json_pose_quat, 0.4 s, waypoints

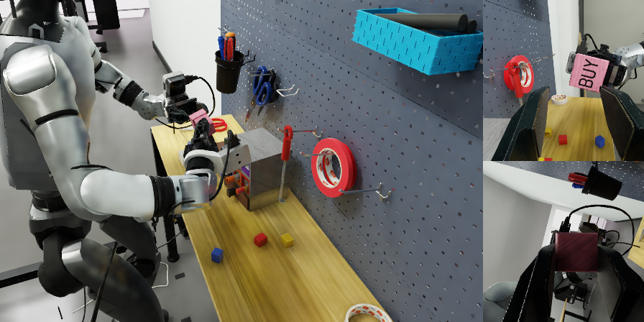R 254 -32 241, 26 94 23, 24 17 -96, 30. L 245 48 236, 35 -90 24, -93 -37 -5, 43. Camera 162 -711 605, 20 81 -55, 97 -24 0
{"right": {"position": [0.254, -0.032, 0.241], "rotation": [0.765, -0.618, 0.027, -0.177], "gripper": 0.030}, "left": {"position": [0.245, 0.048, 0.236], "rotation": [0.428, 0.500, -0.360, 0.661], "gripper": 0.043}}

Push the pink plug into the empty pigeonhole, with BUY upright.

{"right": {"position": [0.264, -0.022, 0.242], "rotation": [0.813, -0.573, 0.031, -0.092], "gripper": 0.018}, "left": {"position": [0.243, 0.041, 0.241], "rotation": [0.398, 0.423, -0.388, 0.716], "gripper": 0.049}}
